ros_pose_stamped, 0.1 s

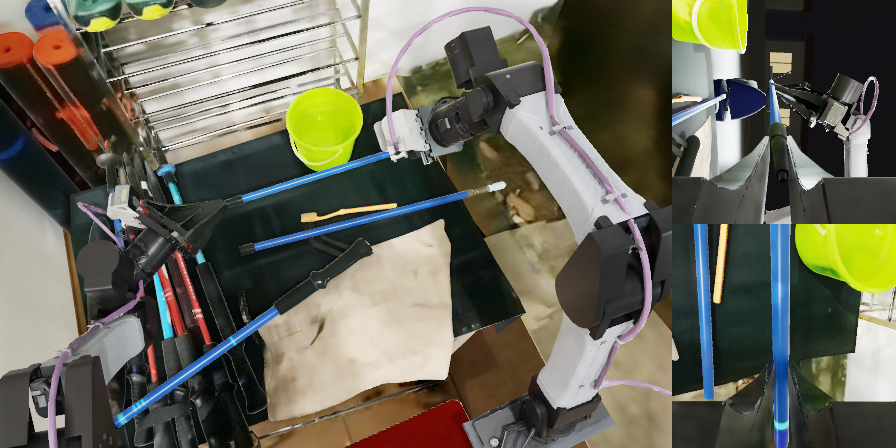R 458 -289 169, 37 48 -80, 92 -5 40, 9. L 483 49 158, 52 -85 4, 3 7 100, 12. Camera 68 17 886, 39 -16 -91, -39 -92 0
right_pose: {position: {x: 0.4584, y: -0.2888, z: 0.1695}, orientation: {x: -0.651, y: -0.689, z: -0.318, w: 0.030}}
right_gripper: {position: 0.0094}
left_pose: {position: {x: 0.4827, y: 0.0492, z: 0.1578}, orientation: {x: 0.659, y: 0.211, z: 0.174, w: 0.701}}
left_gripper: {position: 0.0125}

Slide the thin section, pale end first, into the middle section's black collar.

right_pose: {position: {x: 0.4585, y: -0.2909, z: 0.1710}, orientation: {x: -0.652, y: -0.687, z: -0.321, w: 0.028}}
right_gripper: {position: 0.0000}
left_pose: {position: {x: 0.4832, y: 0.0489, z: 0.1575}, orientation: {x: 0.659, y: 0.212, z: 0.174, w: 0.701}}
left_gripper: {position: 0.0000}
